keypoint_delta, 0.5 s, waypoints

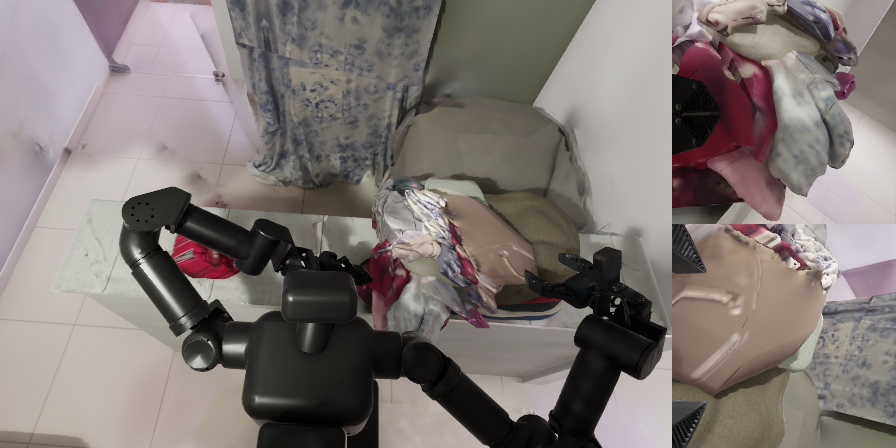R 536 940 410, -35 59 73, 90 1 43, 103. L 111 1062 413, 84 54 5, -44 74 -51, 0. Camera 1240, 2 88 48, 100 -2 0

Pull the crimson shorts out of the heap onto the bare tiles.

L494499496499504490509484502
